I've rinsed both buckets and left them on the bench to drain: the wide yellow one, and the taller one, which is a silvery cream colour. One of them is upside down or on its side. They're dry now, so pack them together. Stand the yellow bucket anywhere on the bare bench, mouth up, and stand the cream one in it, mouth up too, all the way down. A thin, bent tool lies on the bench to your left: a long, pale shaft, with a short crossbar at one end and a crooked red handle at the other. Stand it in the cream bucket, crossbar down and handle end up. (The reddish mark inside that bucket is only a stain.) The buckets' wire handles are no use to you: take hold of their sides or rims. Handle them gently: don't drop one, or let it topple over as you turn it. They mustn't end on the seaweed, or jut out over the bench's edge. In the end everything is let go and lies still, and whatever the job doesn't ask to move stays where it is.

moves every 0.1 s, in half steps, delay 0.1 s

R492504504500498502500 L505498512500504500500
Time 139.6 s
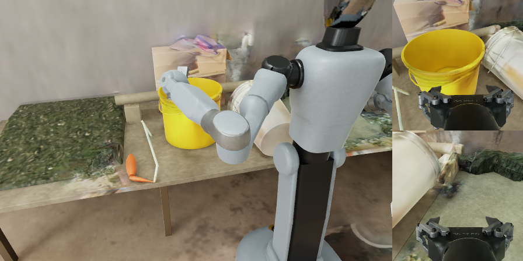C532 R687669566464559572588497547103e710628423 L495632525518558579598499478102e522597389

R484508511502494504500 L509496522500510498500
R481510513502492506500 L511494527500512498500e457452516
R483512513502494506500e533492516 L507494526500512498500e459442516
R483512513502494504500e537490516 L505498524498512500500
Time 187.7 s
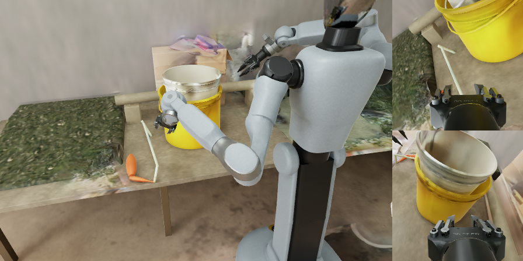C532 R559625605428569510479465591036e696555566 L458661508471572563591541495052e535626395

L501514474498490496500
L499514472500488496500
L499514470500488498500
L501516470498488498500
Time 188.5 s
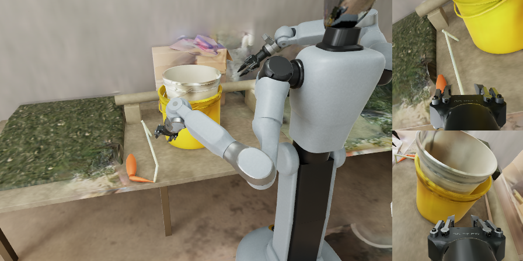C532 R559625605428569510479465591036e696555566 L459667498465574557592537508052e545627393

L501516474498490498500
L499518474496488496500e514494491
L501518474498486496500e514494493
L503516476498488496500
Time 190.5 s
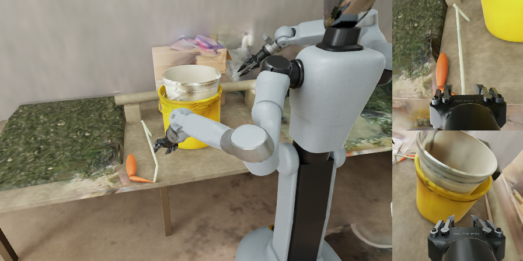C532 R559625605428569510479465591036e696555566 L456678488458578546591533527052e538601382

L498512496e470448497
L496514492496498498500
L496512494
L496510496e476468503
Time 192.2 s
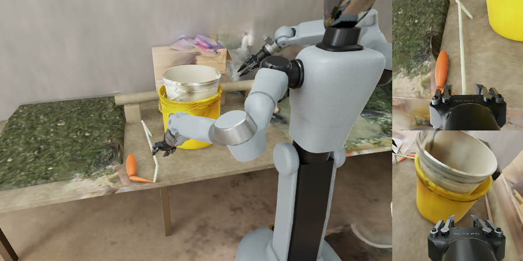C532 R559625605428569510479465591036e696555566 L453684491458579545590532529052e527591385

L488524507
L489522513e465484518
L489524513e461474520
L488526509
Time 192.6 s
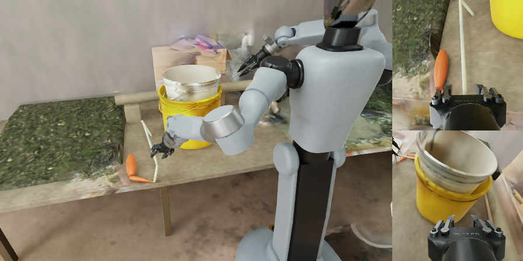C532 R559625605428569510479465591036e696555566 L451688493457579544590532530052e521589388

L490520504
L488518509
L488520511e469488519
L492514506502500500460e477482515
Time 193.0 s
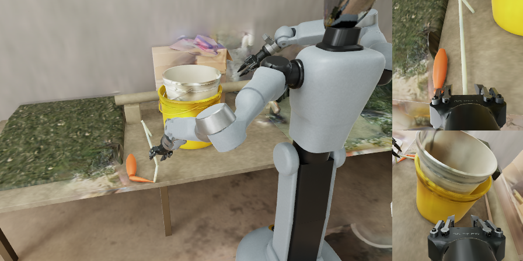C532 R559625605428569510479465591036e696555566 L449693495457579544590532530052e516589391

L496506498500500500460
L500502496500500500460
L502500500500500500477
L500500500500500500489
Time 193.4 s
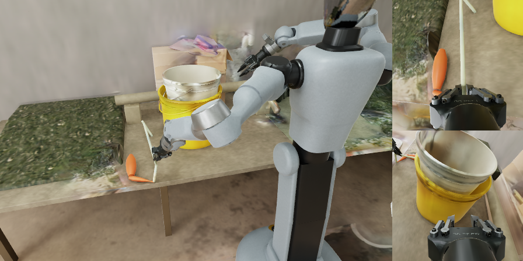C532 R559625605428569510479465591036e696555566 L448694495457579544590532530012e513587393

L500500500500500500489
L500500500500500500489
L498470500500504506490
L496438502500506510490
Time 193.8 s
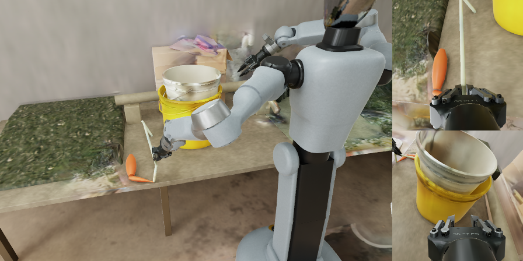C532 R559625605428569510479465591036e696555566 L448693495457579544590533529012e513586392

L490414508501508516490
L487408515503512520490
L481400515503514524490
L475394515503516528490
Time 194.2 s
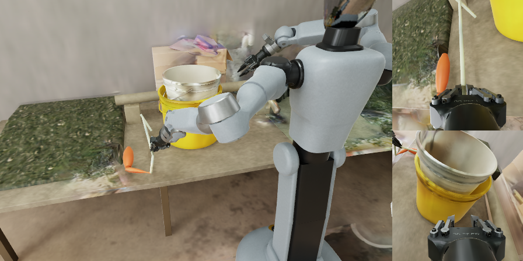C532 R559625605428569510479465591036e696555566 L445678495451574547587543524012e518581389

L467390520504518532490e539500478
L463394520504518534490e539516478
L459394520506518536490
L459396520506520536490
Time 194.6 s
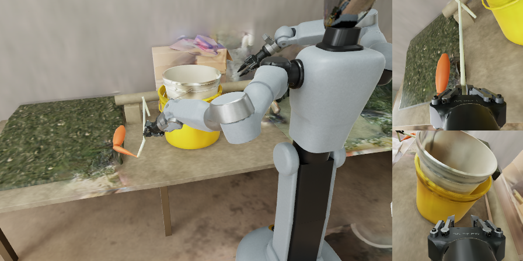C532 R559625605428569510479465591036e696555566 L438657498442560555577562514012e525579385

L461400516504518534490e527526487
L457400512502518534490e525542489
L453394514506518536490
L453394514504518536490
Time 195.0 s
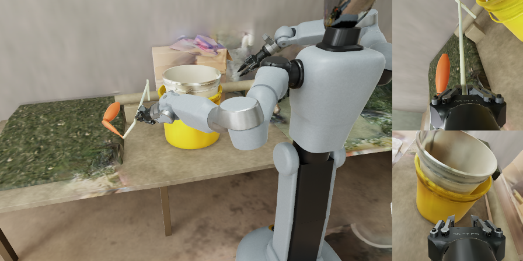C532 R559625605428569510479465591036e696555566 L430637502438544565561579505012e529583383

L454398510504516536490e504526500
L455398512504516536490e500538504
L461406512506516534490
L463410514504518536490
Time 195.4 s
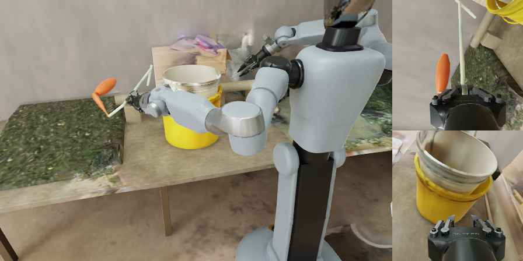C532 R559625605428569510479465591036e696555566 L422618505438527574540592500012e529586383

L471422515504518536490
L473430515504516536490e483526513
L479440517504516534490e481528513
L483440519506518534490
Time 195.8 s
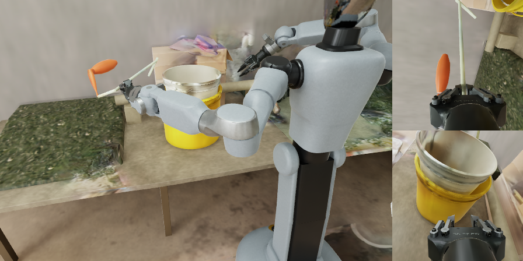C532 R559625605428569510479465591036e696555566 L416603509444511582515599497012e526589385

L485444517504518534490
L483448515504516534490
L483448517506518534490
L483448517506518534490
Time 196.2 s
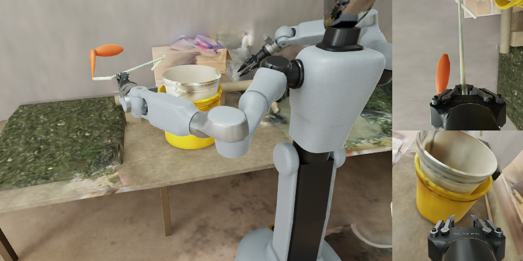C532 R559625605428569510479465591036e696555566 L414592513455496589490599499012e520592389

L481448515504516534490
L483446515504516534490
L491442514506518534490
L495444512506516532490e457480532
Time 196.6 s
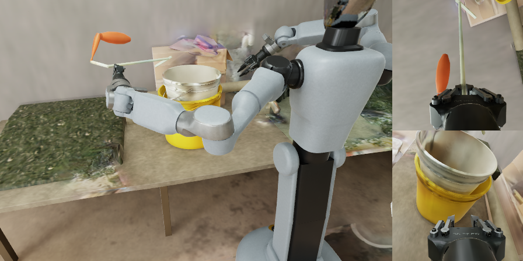C532 R559625605428569510479465591036e696555566 L413583518471486595465594503012e512594395

L511444514506516532490e465470524
L529446517504518534490
L549446518504518534490
L563442517504518534490e490470504
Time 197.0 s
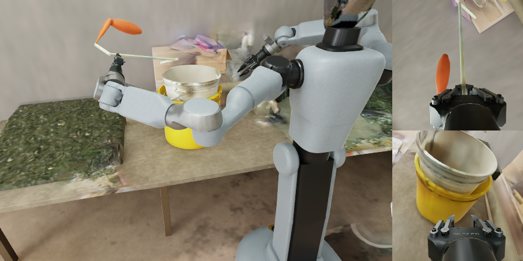C532 R559625605428569510479465591036e696555566 L417573522488479597444582511012e506590399

L549456512503512522490e496464498
L531478511503508512490
L518488505502504508490
L516486503502504506490
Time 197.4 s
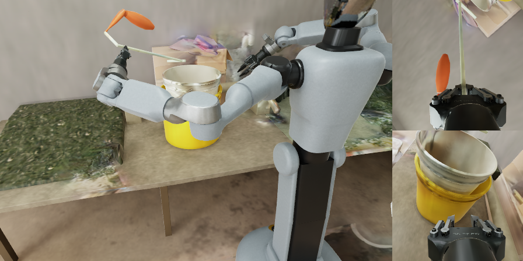C532 R559625605428569510479465591036e696555566 L425566524498477597434574516012e505586400

L516484503502504504490
L514486503502504504490e500486498
L514488503e500486498
L512488503502502504490
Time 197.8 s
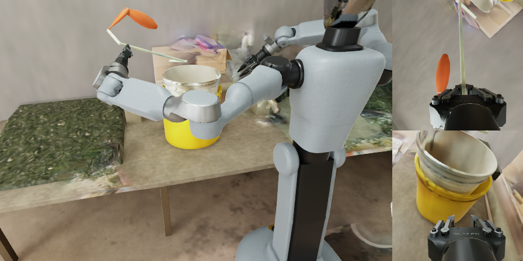C532 R559625605428569510479465591036e696555566 L427565524501476597433572518012e505585400

L512488503502502504490
L512488501502502504490
L512488501502502504490
L512488499502504504490
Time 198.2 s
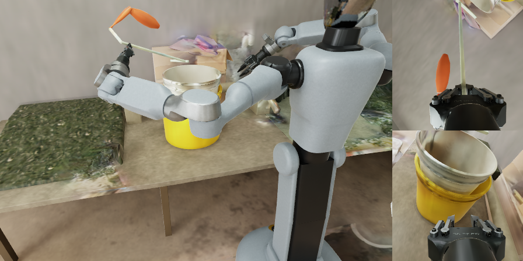C532 R559625605428569510479465591036e696555566 L429564525502476597431570519012e505585400

L510488500
L508488502502502504490
L508490502
L510488502502502504490
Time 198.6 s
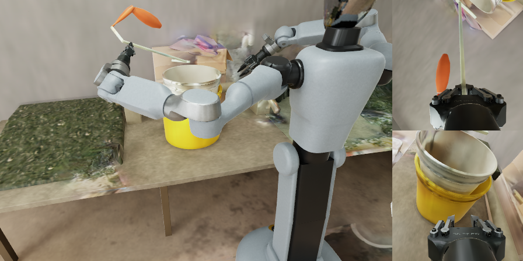C532 R559625605428569510479465591036e696555566 L430563525504476597430569520012e505584400

L512488503502504504490
L510488502
L506490502
L504494500
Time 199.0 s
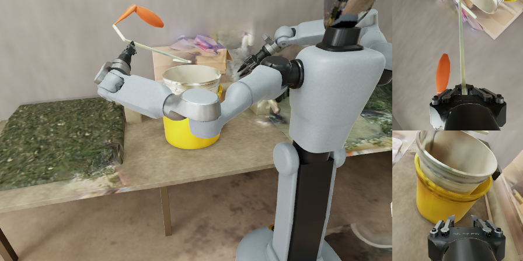C532 R559625605428569510479465591036e696555566 L432562526506476597429567521012e504584400

L504496500
L502496500
L502496500
L502496500
L502496500
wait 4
L510494502500502506490
L520488505501506512490
L526486507501508512490
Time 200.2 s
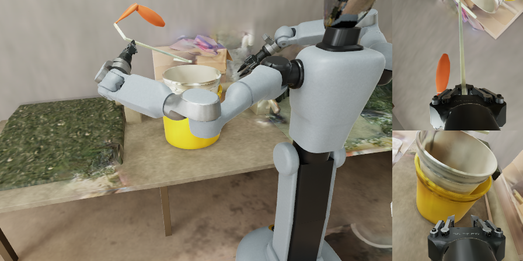C532 R559625605428569510479465591036e696555566 L433561526507475597428566522012e504584400

L516492507500504508490
L516492505498504508490
L524490509498506510490
L528488509501508512490
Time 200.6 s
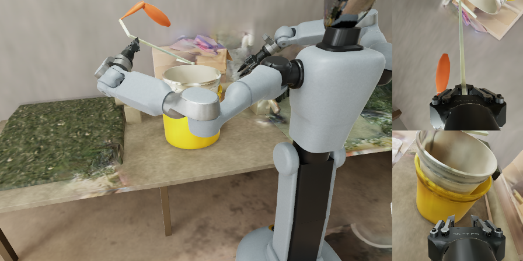C532 R559625605428569510479465591036e696555566 L438558527513476596424560525012e504584401

L520494509500506508490
L518496509498506510490
L523498513499508514490
L523496513499508512490
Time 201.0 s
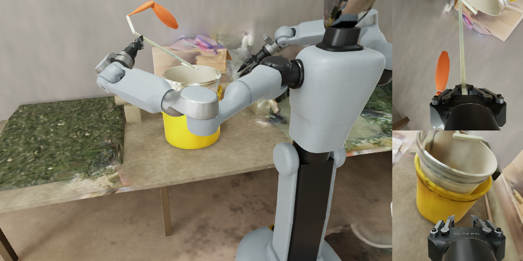C532 R559625605428569510479465591036e696555566 L443556528520477595421554529012e503583402

L521498513499506512490
L523496511499508514490
L525496513497508514490
L519502515497506512490e489508515
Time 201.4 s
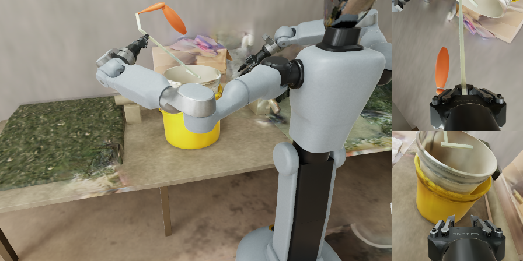C532 R559625605428569510479465591036e696555566 L448555531527480594418546533012e501583404

L519510517497506512490e487512515
L519512519495508512490
L517512519495508514490
L517510519495508514490
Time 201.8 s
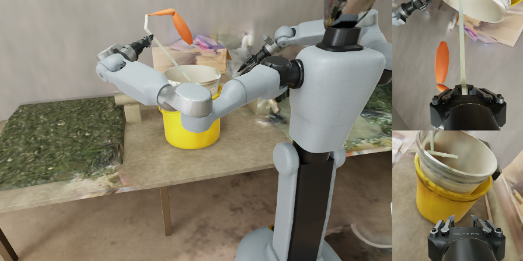C532 R559625605428569510479465591036e696555566 L452557534534486593415539536012e499583406

L517512519495506512490
L515516517495506512490e489508517
L515520519494506510490e487510517
L513520521494506508490
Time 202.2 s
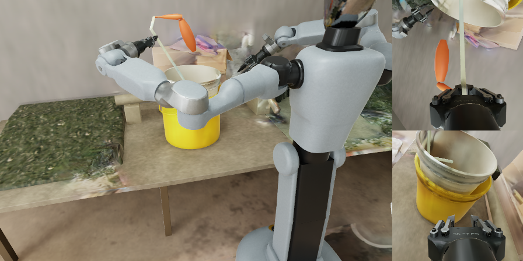C532 R559625605428569510479465591036e696555566 L456559538539493592414532539012e496583409

L509518516494504508490
L507518516494502510490
L509520518494504510490
L513522521492506510490
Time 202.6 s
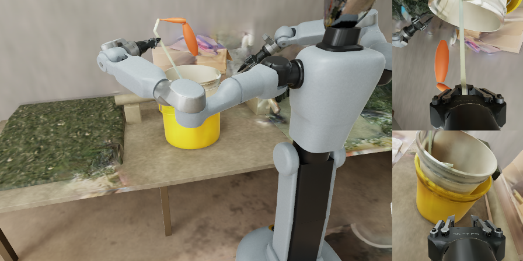C532 R559625605428569510479465591036e696555566 L459562541543498590413528541012e494583412

L509518518494504508490
L507516516494502508490e493510512
L509520518494502508490e493512512
L515520521494504508490
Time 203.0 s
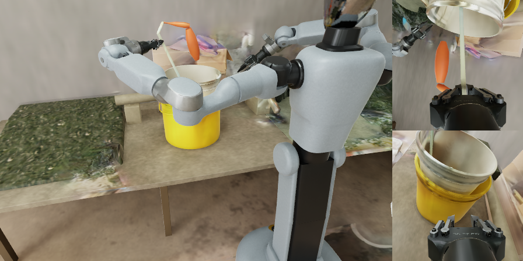C532 R559625605428569510479465591036e696555566 L461565544545504589413524543012e493583414

L515520519494504508490
L515520519494504508490
L513520519494504508490
L515522521492504508490
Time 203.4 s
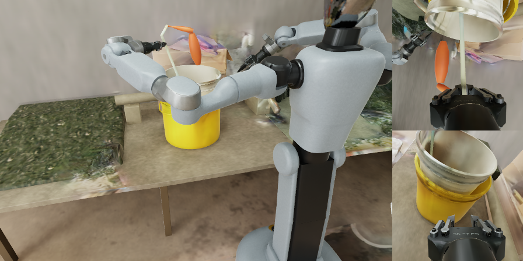C532 R559625605428569510479465591036e696555566 L464569548547510588413520544012e491583416

L515520519494504508490
L513520519494504508490
L513524519492502508490
L513524519492502508490
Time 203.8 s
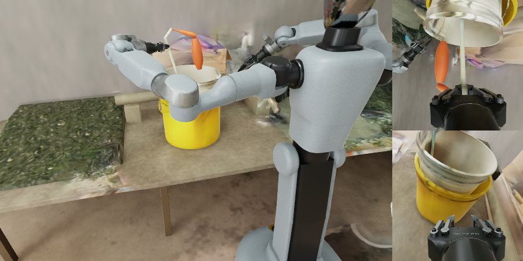C532 R559625605428569510479465591036e696555566 L467572552548516586413516546012e490582419

L513524519494502508490e493508514
L513524521494504508490e491510516
L515522519494504506490
L515524519494504506490
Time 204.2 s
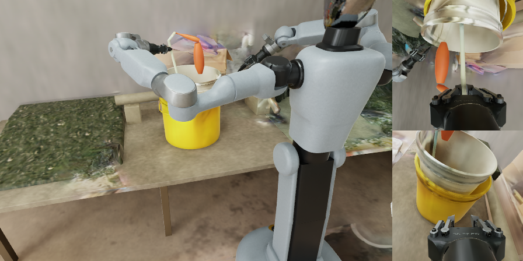C532 R559625605428569510479465591036e696555566 L470576556549522584413513547012e488583421

L511524518492502506490
L511528520492502508490
L511528518494504508490
L511528516494504508490
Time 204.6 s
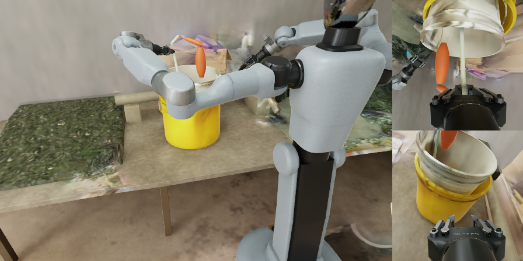C532 R559625605428569510479465591036e696555566 L472580559550528582413510549012e487582423

L511528516492504506490
L509528516492502506490
L509530516492502506490
L509530516494504508490
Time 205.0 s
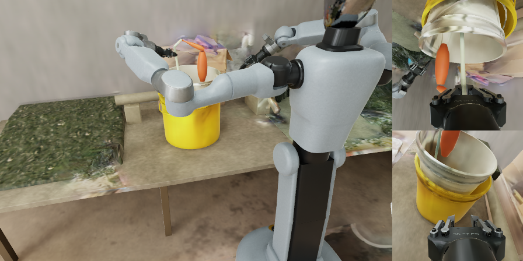C532 R559625605428569510479465591036e696555566 L475585562550533580414508551012e486582426

L509526514494504506490
L509526514494502506490
L507530512494502506490
L509532514492504506490
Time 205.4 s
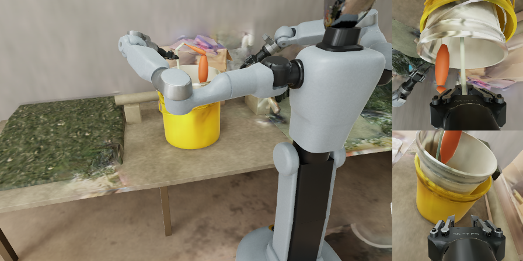C532 R559625605428569510479465591036e696555566 L476589564550538578415505552012e485581428

L509532514492504506490e493506520
L507532514492504506490
L505530512494504506490
L504524510494502504490
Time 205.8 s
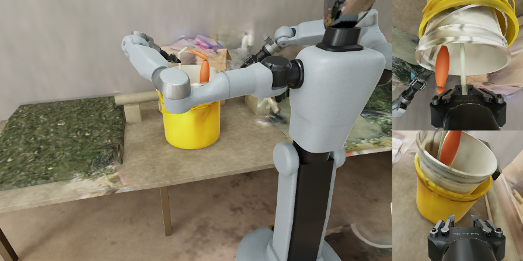C532 R559625605428569510479465591036e696555566 L479595567551544574417504555012e484582431

L502526510494502504490
L505530512494502506490
L505532514494504508490
L505532512492504508490
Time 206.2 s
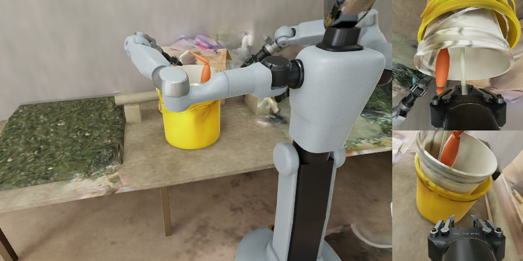C532 R559625605428569510479465591036e696555566 L480599569551548572418502557012e483581434

L507532512492504506490
L502524508494500504490
L500524508496500504490
L502526508494502504490
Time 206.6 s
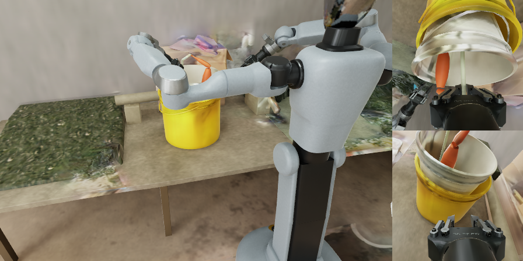C532 R559625605428569510479465591036e696555566 L482603571551552569419501559012e482581436

L504528510494504504490
L502524508494502504490
L500522506496500504490
L500520506496500504490
